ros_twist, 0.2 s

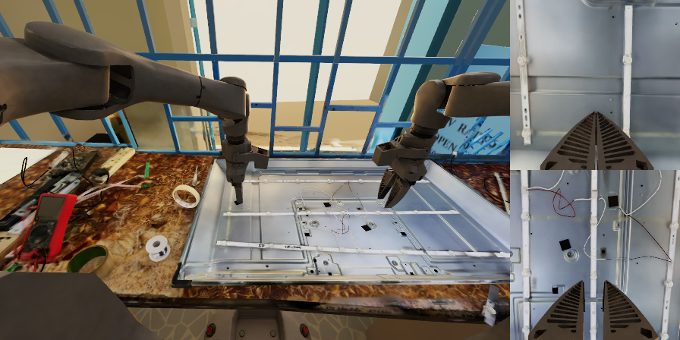R 269 -407 71, 0 0 -100, 100 3 0, 34. L 310 75 26, -1 0 -100, -100 -2 1, 0. Base. Camera -219 26 545, 81 -1 -59, 0 -100 1

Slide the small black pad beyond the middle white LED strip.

right_twist: {linear: {x: 0.000, y: 0.000, z: 0.000}, angular: {x: 0.00, y: 0.00, z: 0.00}}
right_gripper: {position: 0.034}
left_twist: {linear: {x: 0.003, y: 0.006, z: -0.009}, angular: {x: 0.00, y: -0.01, z: 0.00}}
left_gripper: {position: 0.000}
cmd_vel: {linear: {x: 0.000, y: 0.000}, angular: {z: 0.00}}
